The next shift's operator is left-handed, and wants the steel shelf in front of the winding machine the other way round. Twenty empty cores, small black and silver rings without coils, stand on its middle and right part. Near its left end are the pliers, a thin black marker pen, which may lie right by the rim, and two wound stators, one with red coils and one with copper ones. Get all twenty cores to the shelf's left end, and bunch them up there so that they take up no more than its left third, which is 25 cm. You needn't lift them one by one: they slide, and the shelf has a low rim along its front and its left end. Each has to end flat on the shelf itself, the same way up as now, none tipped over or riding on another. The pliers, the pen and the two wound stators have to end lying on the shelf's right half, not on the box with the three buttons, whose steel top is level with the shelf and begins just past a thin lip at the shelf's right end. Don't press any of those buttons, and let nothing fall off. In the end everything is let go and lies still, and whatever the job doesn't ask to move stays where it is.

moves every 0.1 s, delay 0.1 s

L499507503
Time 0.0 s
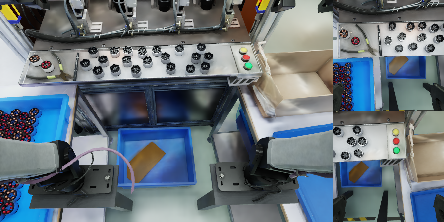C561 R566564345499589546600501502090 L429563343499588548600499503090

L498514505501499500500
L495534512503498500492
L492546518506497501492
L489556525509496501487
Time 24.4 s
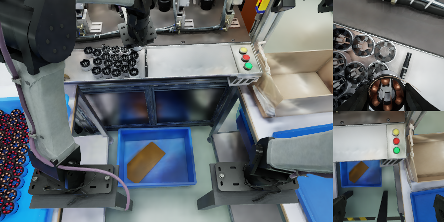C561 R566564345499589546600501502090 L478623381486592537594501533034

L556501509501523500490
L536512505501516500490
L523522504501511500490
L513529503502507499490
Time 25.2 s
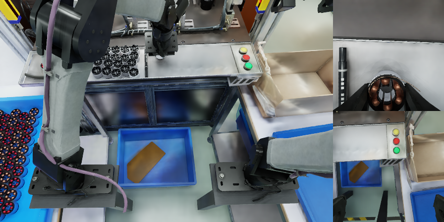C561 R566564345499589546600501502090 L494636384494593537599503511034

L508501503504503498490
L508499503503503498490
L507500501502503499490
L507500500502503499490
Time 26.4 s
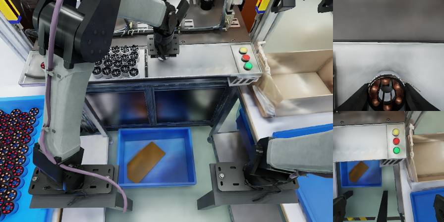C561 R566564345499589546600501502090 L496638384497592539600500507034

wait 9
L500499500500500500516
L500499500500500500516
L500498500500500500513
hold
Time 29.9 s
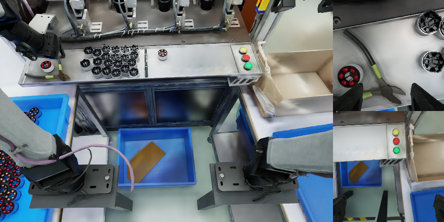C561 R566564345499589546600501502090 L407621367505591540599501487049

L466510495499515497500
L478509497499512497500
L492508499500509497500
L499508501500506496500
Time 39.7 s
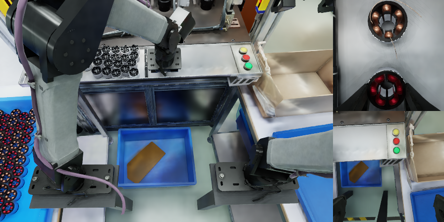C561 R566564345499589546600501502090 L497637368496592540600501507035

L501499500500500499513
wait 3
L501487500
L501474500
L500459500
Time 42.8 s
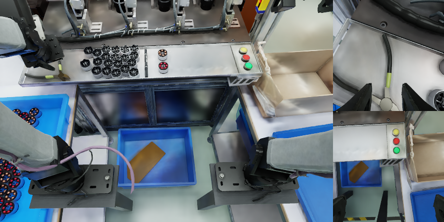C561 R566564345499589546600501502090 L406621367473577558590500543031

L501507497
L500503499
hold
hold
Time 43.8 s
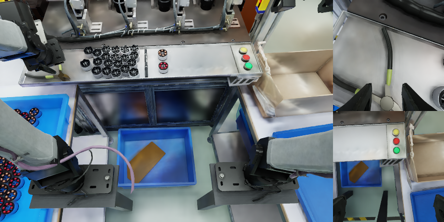C561 R566564345499589546600501502090 L406625366474579556591500542031

L499494505
L499493505
L499493505
L499494504
L499496502
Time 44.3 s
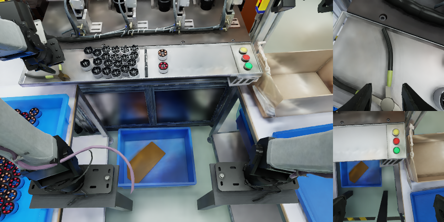C561 R566564345499589546600501502090 L405624367474578557591500542031

hold
hold
hold
hold
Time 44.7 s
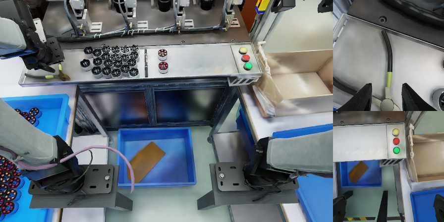C561 R566564345499589546600501502090 L405624367475578557591500541031

hold
hold
L500499500501503500500
L501499499501505500500
L501499498501506500500
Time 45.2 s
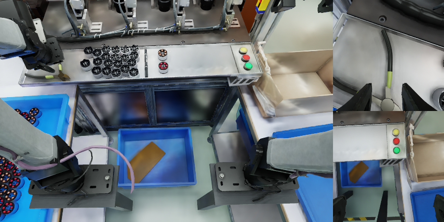C561 R566564345499589546600501502090 L405624367475579557591500541031

L502499498501506501500
L503499498501505501500
L503499498501503500500
L503499498
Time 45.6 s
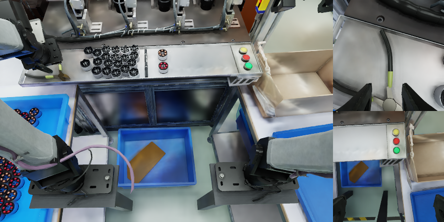C561 R566564345499589546600501502090 L405624367478579558593500536031

L502499497
L502499497
L502499497
hold
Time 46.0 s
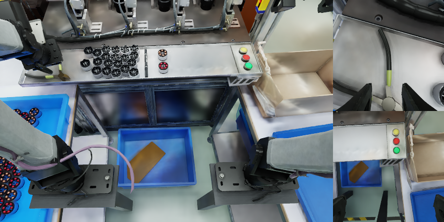C561 R566564345499589546600501502090 L406624367479579558594499535031

hold
hold
hold
hold
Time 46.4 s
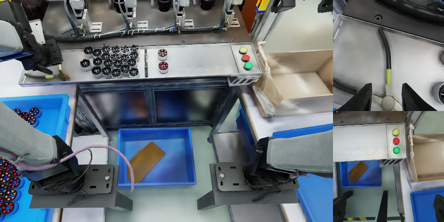C561 R566564345499589546600501502090 L406624366479578558594499535031

L499500500
L499500500500499500500
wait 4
L498505505
L497510511500501500500
L496522513
L497533513
L497534511
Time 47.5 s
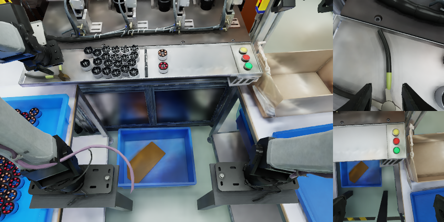C561 R566564345499589546600501502090 L405627368479578559594499535031

L498531508
L499525505
L500521503
L500514503
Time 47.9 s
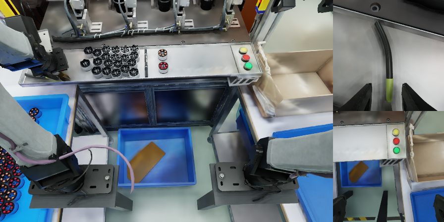C561 R566564345499589546600501502090 L404635370479578559594499535031

L501510502
L501509500
L502510499
L502511498497501499500
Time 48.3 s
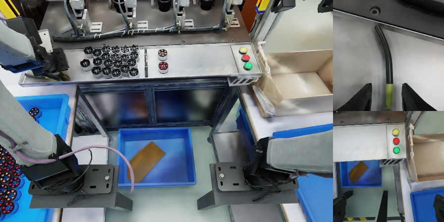C561 R566564345499589546600501502090 L404635371478576561594499535031

L503512497497501499500
L502510498497501499500
L502506499
L501502500
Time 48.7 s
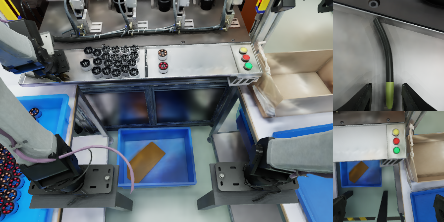C561 R566564345499589546600501502090 L404638370479578559594499535031

hold
hold
L501500500500501500470
L501500500500501500470
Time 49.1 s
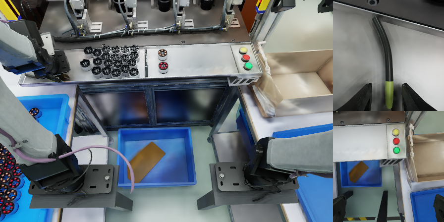C561 R566564345499589546600501502090 L404638370479578559594499534021

L500500500500500500489
L499500500500500501492
L499500500500499501492
L499500500500499501492
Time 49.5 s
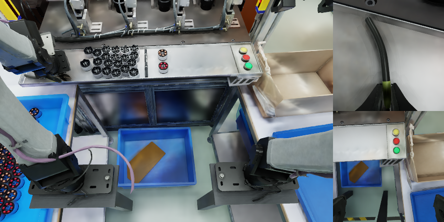C561 R566564345499589546600501502090 L405638370480578559594499534009

L499489500
L499477499
L499460499
L498443500
L503447502
L509458505503499502493
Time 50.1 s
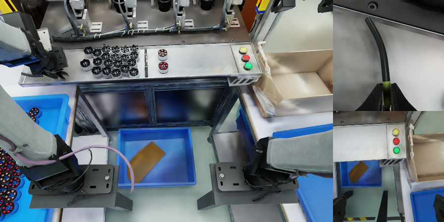C561 R566564345499589546600501502090 L405632369481580556594499534009

L528472508503497502493
L546479510504496501492
L564477513506494501493
L571475512508490502493
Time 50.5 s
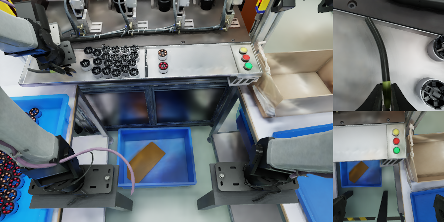C561 R566564345499589546600501502090 L417629369482583553595501531009

L572476511508487502492
L571477510508484502493
L568476513509482501492
L567478516509481501493
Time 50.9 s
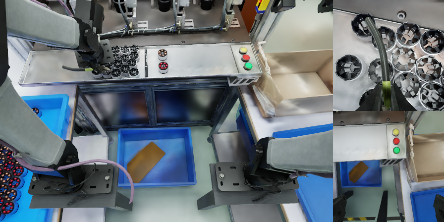C561 R566564345499589546600501502090 L446628370481583553595502530009

L567482514508481501493
L567485510507481502493
L567485508506482502493
L567485507506482503493
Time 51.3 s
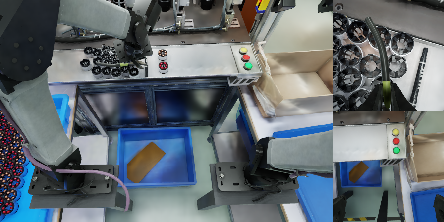C561 R566564345499589546600501502090 L474627375478582553593501537009

L566485506506483503493
L564485504506483504493
L555486502505484505493
L546486500504486506493
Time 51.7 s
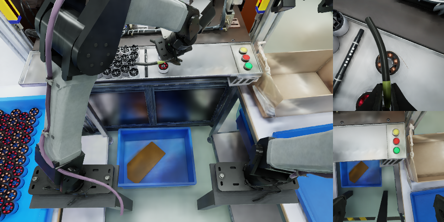C561 R566564345499589546600501502090 L502627378475581553589498545009

L529486499503487506493
L516485497503489508493
L501493496503491508493
L493500497503493509493
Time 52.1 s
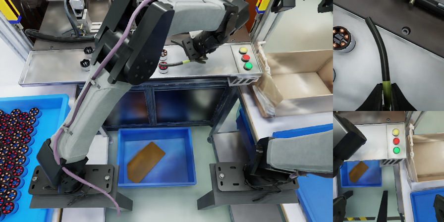C561 R566564345499589546600501502090 L519627379472581551586497552009

L487508497503495508493
L488511500504496507493
L491512502505497506493
L492513503506497505493
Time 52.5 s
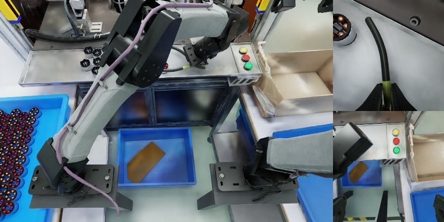C561 R566564345499589546600501502090 L519633378468582548584501554009

L493510504506497505493
L493506503506498505493
L494499503506498504493
L493498501504498504493
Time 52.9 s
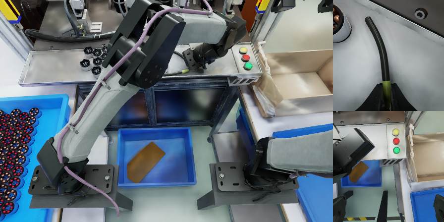C561 R566564345499589546600501502090 L518638379467580550584500555009

L493498500503498504493
L494497499502498503492
L494497499502498503493
L494497499502498504493
L493497499502498504493
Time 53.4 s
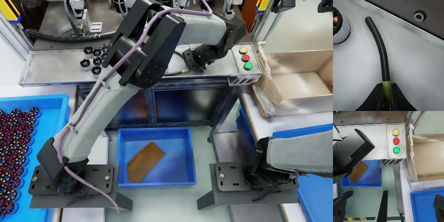C561 R566564345499589546600501502090 L518638379467579551584499555009

L494497499502499504493
L494498499501499504493
L495497499501500503493
L497497499
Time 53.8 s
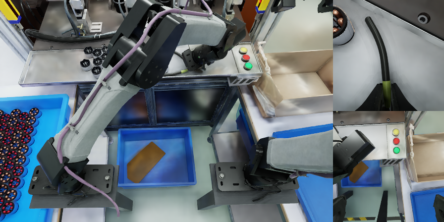C561 R566564345499589546600501502090 L517638379465578551583500556009

L499498500
L501498500
L501498500
L501498500
L501498500
L501498500
L501498500
L501498500
L501498500
L501498500
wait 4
L501498500500500500514
L501498500500500500513
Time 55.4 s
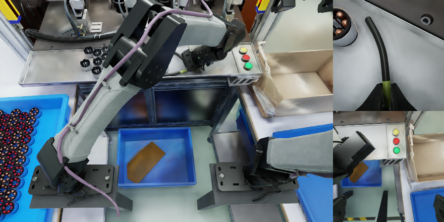C561 R566564345499589546600501502090 L516638379463577552583501556009

L500498500500500500511
hold
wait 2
L501489500
L501478500
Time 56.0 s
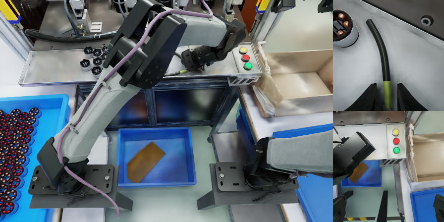C561 R566564345499589546600501502090 L516638378462577552583502556021

L502458501
L503441502
L496448500500503497500
L487465495499505499500
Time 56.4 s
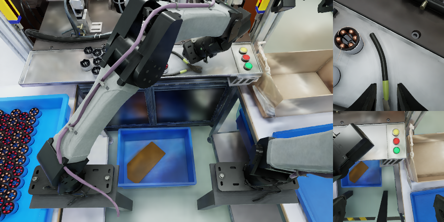C561 R566564345499589546600501502090 L517627379464576553583500556021

L466491488497513501500
L455510488497520500500
L443518490498526498505
L445513501502531493505
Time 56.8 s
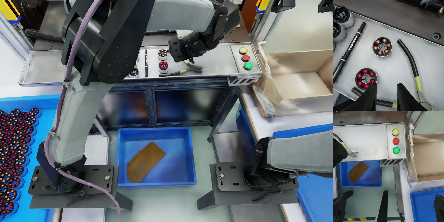C561 R566564345499589546600501502090 L503622371466578553589509545022

L460506508505531490505
L474503511507531490500
L493500515507526491500
L501500513506522492500
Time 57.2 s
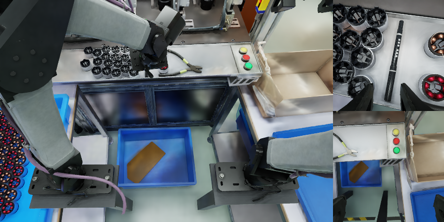C561 R566564345499589546600501502090 L481626366480580557597508523027

L510498513505515493500
L512498511504510494500
L512498510503506494500
L509499508503504495500
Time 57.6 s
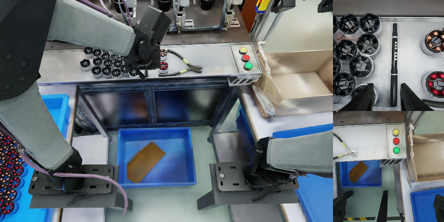C561 R566564345499589546600501502090 L480626367490579560599505510027

L507500507502502495500
L506500507502502495500
L505501505501501496500
L503501503501500497500
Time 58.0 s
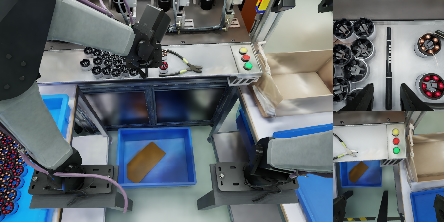C561 R566564345499589546600501502090 L482625369493578562600502508027

L502502501
L500503500
L500503499
L499503499
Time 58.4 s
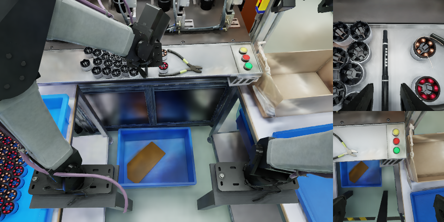C561 R566564345499589546600501502090 L483625369496578563600500507027

L499503499
L499503499
L499503499
L499503499
L499503499
L499503499
L499502499
L499502499
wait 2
L498502508
L496502516
